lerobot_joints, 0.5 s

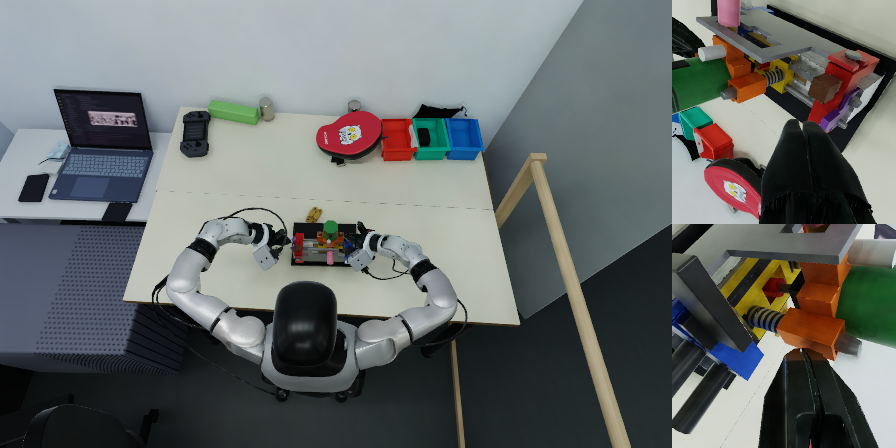R joints -58 -70 65 3 -13 -30 21, 337 -80 138, 42 70 -58, 28 50 82, 0. L joints -87 75 -86 9 1 -53 -34, 299 89 172, 19 -66 -73, -19 70 -69, 0. Camera -155 -40 1126, 48 0 -88, 3 -100 2
{"right_j1.pos": -57.7, "right_j2.pos": -69.8, "right_j3.pos": 64.6, "right_j4.pos": 2.9, "right_j5.pos": -12.6, "right_j6.pos": -29.8, "right_j7.pos": 21.3, "right_grip.pos": 0, "left_j1.pos": -86.5, "left_j2.pos": 74.9, "left_j3.pos": -86.5, "left_j4.pos": 8.9, "left_j5.pos": 1.1, "left_j6.pos": -52.5, "left_j7.pos": -34.4, "left_grip.pos": 0}

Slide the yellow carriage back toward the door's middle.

{"right_j1.pos": -58.3, "right_j2.pos": -67.6, "right_j3.pos": 64.5, "right_j4.pos": 0.4, "right_j5.pos": -12.1, "right_j6.pos": -26.4, "right_j7.pos": 22.1, "right_grip.pos": 0, "left_j1.pos": -86.5, "left_j2.pos": 74.9, "left_j3.pos": -86.5, "left_j4.pos": 8.9, "left_j5.pos": 1.1, "left_j6.pos": -52.5, "left_j7.pos": -34.4, "left_grip.pos": 0}
